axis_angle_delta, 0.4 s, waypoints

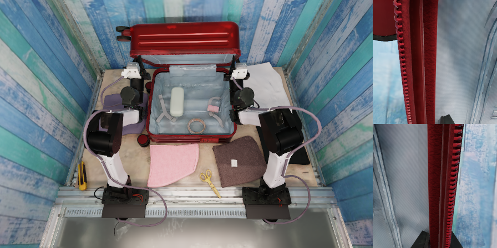R 494 -170 338, 87 2 49, -3 -100 9, 10. L 500 237 344, 86 -5 50, -8 -100 4, 10. Camera -170 18 947, 50 2 -87, 0 -100 -2

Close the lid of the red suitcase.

right position: -1.5 0.1 -1.3; rotation: 0.25 0.93 -0.28 3.7; gripper: 0.5
left position: -1.8 0.1 -1.4; rotation: -0.25 0.86 0.45 3.3; gripper: 0.5
